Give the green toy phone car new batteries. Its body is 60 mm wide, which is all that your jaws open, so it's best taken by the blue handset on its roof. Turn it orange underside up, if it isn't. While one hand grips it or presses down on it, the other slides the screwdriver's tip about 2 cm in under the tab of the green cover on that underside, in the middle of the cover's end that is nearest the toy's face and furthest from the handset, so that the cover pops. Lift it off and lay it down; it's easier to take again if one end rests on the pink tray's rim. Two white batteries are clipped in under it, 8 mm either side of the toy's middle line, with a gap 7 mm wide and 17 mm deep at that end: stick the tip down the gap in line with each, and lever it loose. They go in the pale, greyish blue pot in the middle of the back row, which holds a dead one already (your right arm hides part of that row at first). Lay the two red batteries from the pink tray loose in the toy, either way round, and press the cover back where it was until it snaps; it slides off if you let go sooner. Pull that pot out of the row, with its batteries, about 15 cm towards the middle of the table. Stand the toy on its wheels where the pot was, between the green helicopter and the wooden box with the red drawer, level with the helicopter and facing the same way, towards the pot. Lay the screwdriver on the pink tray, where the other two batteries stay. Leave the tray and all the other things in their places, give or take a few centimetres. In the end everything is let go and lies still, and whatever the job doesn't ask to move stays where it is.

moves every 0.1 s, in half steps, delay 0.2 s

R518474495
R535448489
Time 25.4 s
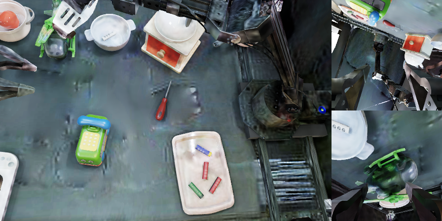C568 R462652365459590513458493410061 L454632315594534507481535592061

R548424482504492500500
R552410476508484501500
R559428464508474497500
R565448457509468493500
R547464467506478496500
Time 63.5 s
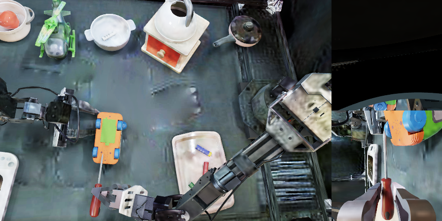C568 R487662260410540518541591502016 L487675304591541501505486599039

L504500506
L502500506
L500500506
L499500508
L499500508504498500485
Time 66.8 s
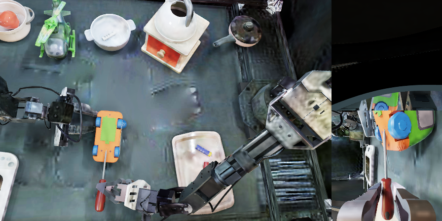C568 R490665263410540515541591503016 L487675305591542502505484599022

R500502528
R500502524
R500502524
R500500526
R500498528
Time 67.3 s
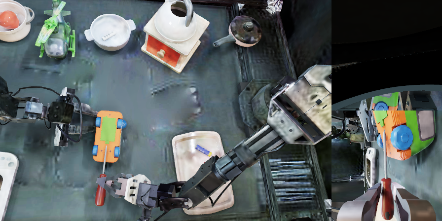C568 R490664266410540516541591503016 L487675305591542502505484599022

R500502526
R498500528
R498498532
R495496534
R494496530
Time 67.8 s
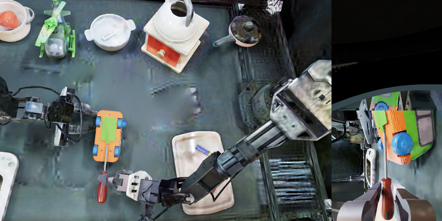C568 R491663268410540514541591503016 L487675306591542503504484599022

R494496526
R494496524
R497498516
R499502510
R500502506 L502500504
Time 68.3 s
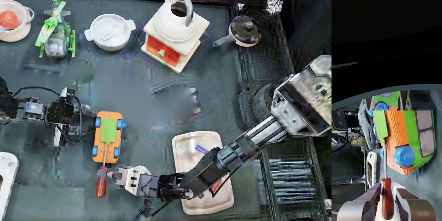C568 R490662271410540516541591501016 L487675305591542502506484599022

R500502506 L502500504
R500502506 L502500506
R500504506 L502500506
R500502504 L502500504
hold
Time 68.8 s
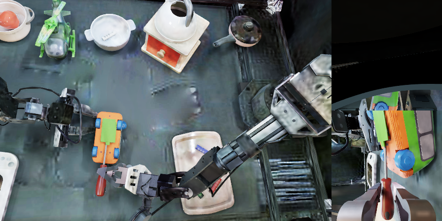C568 R490662271410540516541591501016 L487675305591542502506484599022

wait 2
R500502494
R499504486
R500506474
R497510464
R497518454
R499524454
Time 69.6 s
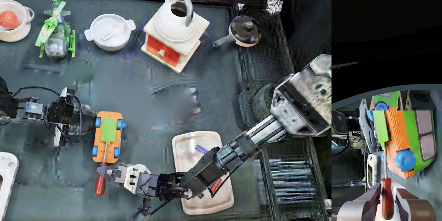C568 R489662271410540518541591500016 L487675305591542502505484599022

R499520460
R499516466
R498514472
R500514472
R500502468
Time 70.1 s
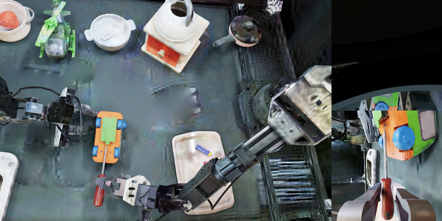C568 R489663265410540518541591500016 L488675305591542502505484599022

R499488460
R498490468
R500498476
R499502484
R499502486
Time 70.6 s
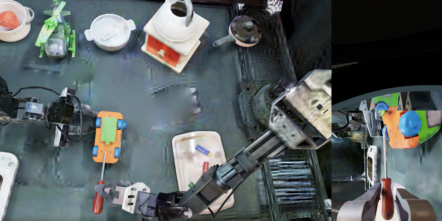C568 R489661261410540518541591501016 L488675305591542502505484599022

R499504486
R499504486
R501504488
R501506490
R500506496
hold
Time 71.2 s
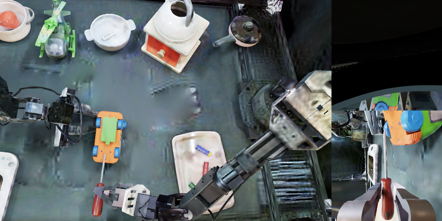C568 R489661260410540517541591501016 L488675305591542502505484599022

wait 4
R518488505501506492490
R533476511499512484490
R547472518496518478490
R554468522492522473490
R554478526490524469490
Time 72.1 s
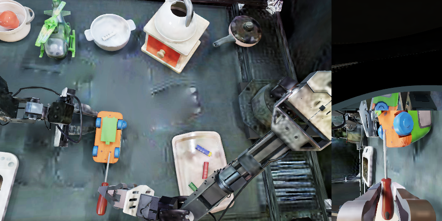C568 R494661262417550524551586500016 L488675305591542502505484599022

R550482528488524469490
R548484524484522467490
R547482522482520467490
R542482523478520468490
R536486527478520468490
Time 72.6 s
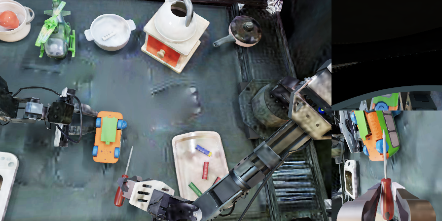C568 R505661266435569531570570489016 L488675305591542502505484599022

R532488524476518468490
R528490522474516468490
R529496518474514468490
R529502516474514468490
R525506514474514470490
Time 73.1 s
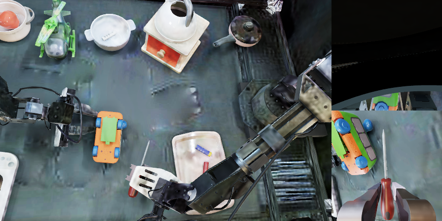C568 R515663271463589526585544471016 L488675305591542502505484599022

R523512512472512470490
R517516509472512470490
R512520507470514470490
R508524505470514472490
R510532503470512472490
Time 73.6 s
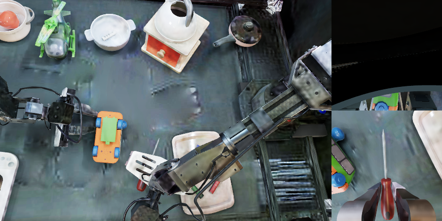C568 R519667273485598512590518460016 L488675305591542502505484599022

R506530502479508480490
R504528500489506489490
R502524498494504496490
R500514498
R500514500
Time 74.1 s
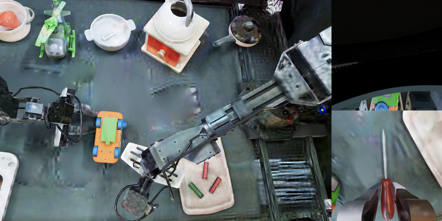C568 R521673274499600501589501454016 L488675305591542502505484599022

R502518502
R502522502
R504524502
R506522504
R508514505
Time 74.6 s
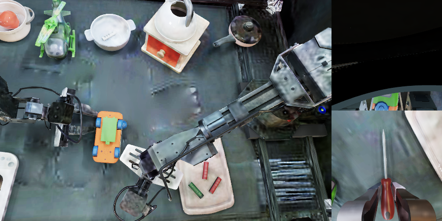C568 R520675273498600500589502454016 L488675305591542502505484599022

R508510505
R508508505498500496515
R506508504498500496515
R506508504498502496511
R506506504
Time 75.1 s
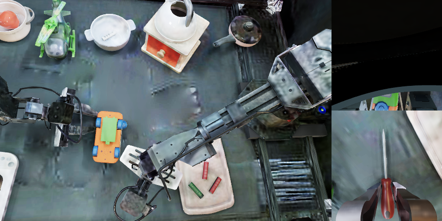C568 R520676273499600500589501454028 L488675305591542502505484599022

R502504502
R502502502
hold
hold
hold
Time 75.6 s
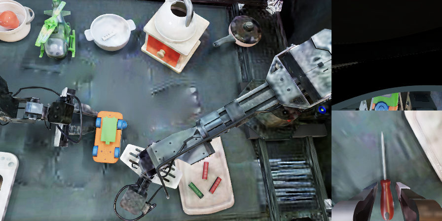C568 R521677274500600499588500453029 L488675305591542502505484599022

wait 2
R498468500
R500438502
R490412503504488504500
R478396502507478511500
R474394504511470511500
R472394504515466509500
R461400511519466507500
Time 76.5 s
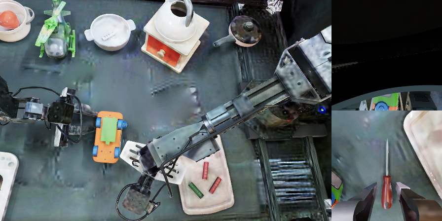C568 R520665277502600505593501463029 L488675305591542502505484599022

R450408518522468506500
R438432529524474500500
R431460537527480494500
R441480536521488494500
R445486536518492495500
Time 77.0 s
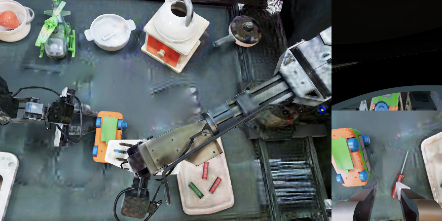C568 R510650281500598522599503487029 L488675305591542502505484599022

R447488532518492495500
R452488528516492495500
R462488521512494497500
R469490518508498501519
R473494514506500502519
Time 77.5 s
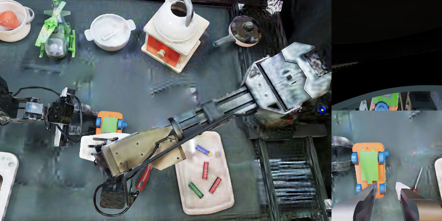C568 R501650288504594534600498494029 L488675305591542502505484599022

R475496512504500502510
R477496510
R479494508
R481494511502500504500
R481494509504500502500
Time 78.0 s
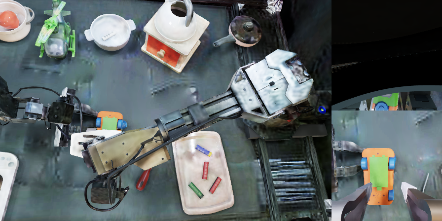C568 R496652291504593537600498494047 L488675305591542502505484599022

R484492505
R490490503
R492488503
R492486501
R494486502
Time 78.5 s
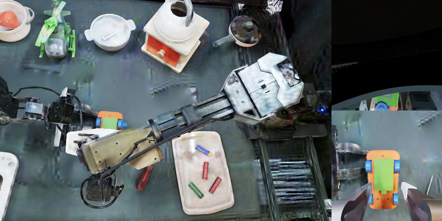C568 R495653292505592538600497494047 L488675305591542502505484599022

R494488502
R496488500
R496490500
R498492500
R500496500
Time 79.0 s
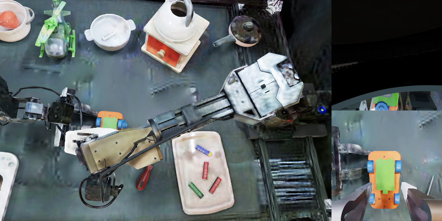C568 R494652292504592539600498494047 L488675305591542502505484599022

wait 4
R502508504
R502518506
R501520510
R501512508
R502510506
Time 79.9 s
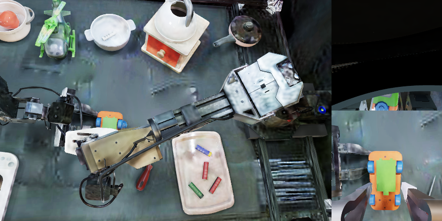C568 R494654293503592539600498495047 L488675305591542502505484599022

R504510504
R504510504
R502508504
R502508506
R502508506
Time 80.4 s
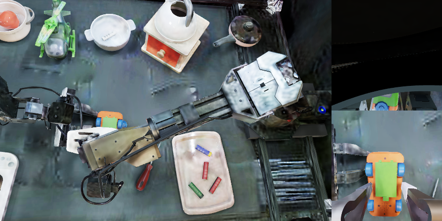C568 R494657294504592539600498495047 L488675305591542502505484599022

R502504504
R502502504
R502502504
R504502502
R504502502500502500492
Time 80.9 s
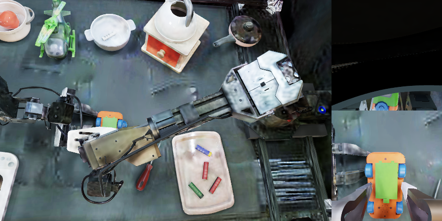C568 R494658294503592538600499495046 L488675305591542502505484599022

R502500504500502500492
R504502502500502500495
hold
hold
hold
R502502502500500498484
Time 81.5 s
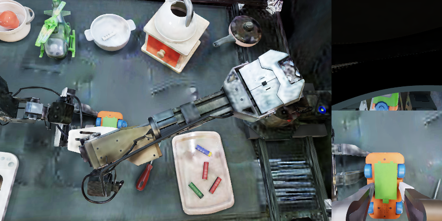C568 R494658294503592538600499494040 L488675305591542502505484599022

R500502502500500500484
R500500502500500500490
R500500502500500500491
R500502502500500500491
hold
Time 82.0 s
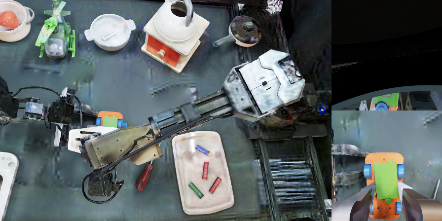C568 R494658294503592538600499494034 L488675305591542502505484599022

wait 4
R503478486
R508454473
R536456477494492496490
R561470485486482493490
R567478487482478495490
R571484493480480498490
R576492500480484498490
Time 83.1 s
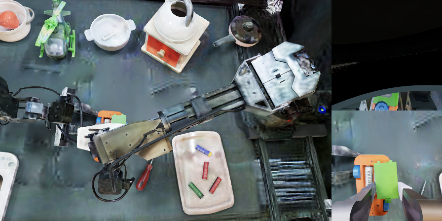C568 R503654295507594534600493499034 L488675305591542502505484599022

R580494504480484500490
R554494498486490501490
R552496500486490505490
R564500501482490505490
R576500506479488506490
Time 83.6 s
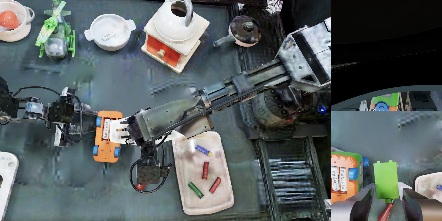C568 R518654297505597523599493508034 L488675305591542502505484599022

R552498502486492505490
R552502500485494507490
R564508503483494509490
R576510506479492512490
R552508502485494509490
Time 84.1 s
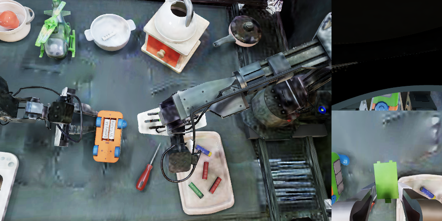C568 R534654301498600509599501514034 L488675305591542502505484599022

R548518502487496507490
R558530500485498507490
R568538505483498507490
R560552505486500503490
R546560501490500499490
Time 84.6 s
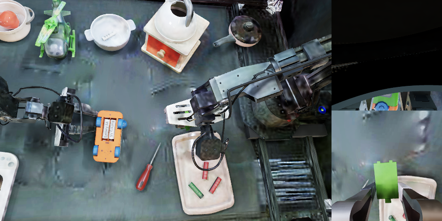C568 R545658304491600499599509515034 L488675305591542502505484599022

R534560499492500495490
R528550496492500495490
R520538496496500494490
R514538495498498494490
R513538493
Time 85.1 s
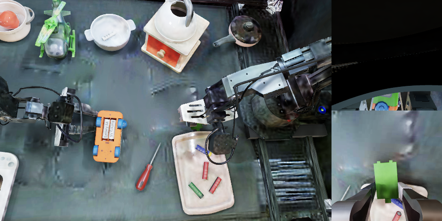C568 R553668306490599493599510512034 L488675305591542502505484599022

R510536495
R508526495
R506526494
R507526492
R507528492
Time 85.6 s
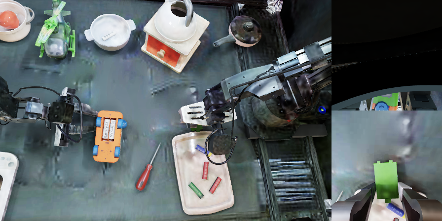C568 R554672306491599493599510512034 L488675305591542502505484599022

R507530492
R505528492
R507522492
R507516492
R507512492500498496514
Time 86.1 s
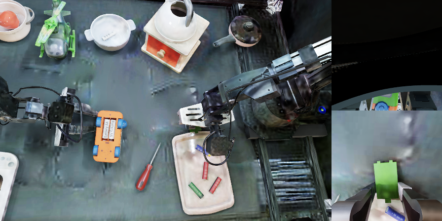C568 R554675306491599493599510512034 L488675305591542502505484599022

R507512492500498494513
R507512492500498494508
R504508494
R500504494
R500502496
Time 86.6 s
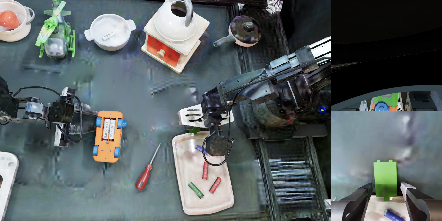C568 R554676306493600493599508512045 L488675305591542502505484599022

R496500496
R496498498
hold
hold
hold
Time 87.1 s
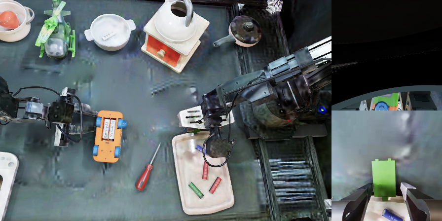C568 R554677305493600493599508513045 L488675305591542502505484599022

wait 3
R494476494
R491454489
R476454476500514498500
R466466467500528496500
R457478457502534494500
R453488452505534492500
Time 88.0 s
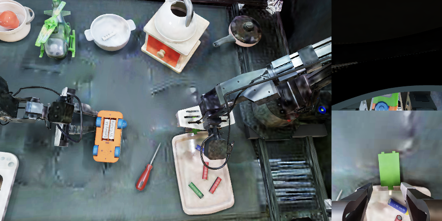C568 R550670300496600494600505501045 L488675305591542502505484599022

R452490450504534494494
R452490450504534496494
R468492470502522498500
R470492474502518500500
R470492474502522500500
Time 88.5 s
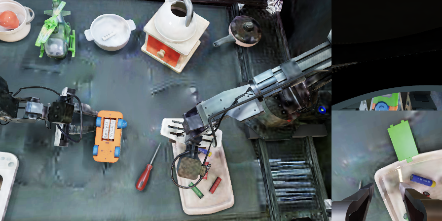C568 R542669291499600497597500477040 L488675305591542502505484599022

R470492472502522500500
R479492480502514500500
R483492485502510500500
R483492485502512502500
R483492485500512502500
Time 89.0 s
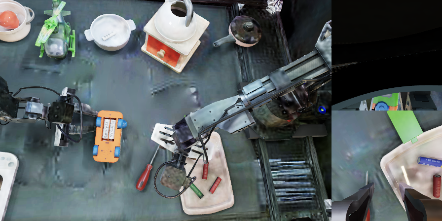C568 R538668287501600499594499465040 L488675305591542502505484599022

R483492485500510502500
R483492487500510502500
R483490487500510502500
R485492489502510502500
R488492493502506502500
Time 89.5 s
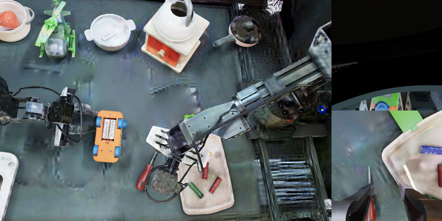C568 R535668284501600500591499458040 L488675305591542502505484599022

R492494495
R494494498
R496494498
R496492498
R496492498
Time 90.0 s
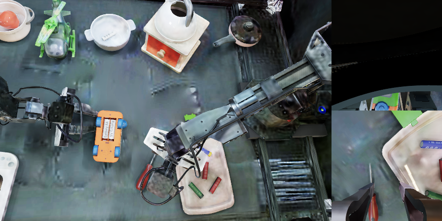C568 R534668283501600501590499456040 L488675305591542502505484599022

R496494500
R496494500
R498496500
R498496498
R498496500
R498496500
R498496500
R498496500
R498496500
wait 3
